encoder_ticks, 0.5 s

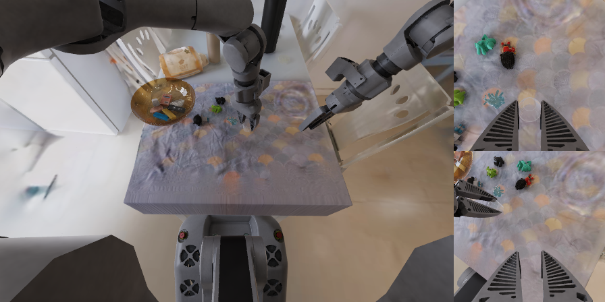R joints 20 -76 -72 -104 112 -79 -9, 435 -253 141, 3 35 -94, 40 -86 -31, 43. L joints -39 12 109 -76 -130 55 35, 505 -61 65, 12 -13 -98, -69 -72 1, 43. Base. Head 0 60. Camera 50 26 633, 51 -1 -86, 0 -100 0
2277,1180,1232,869,3320,1145,1946,43,1601,2179,3283,1187,564,2676,2441,43,0,0,2048,2048,2728

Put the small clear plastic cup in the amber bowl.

2277,1180,1232,869,3320,1145,1946,44,1545,2380,3236,1084,572,2713,2452,39,0,0,2048,2048,2728
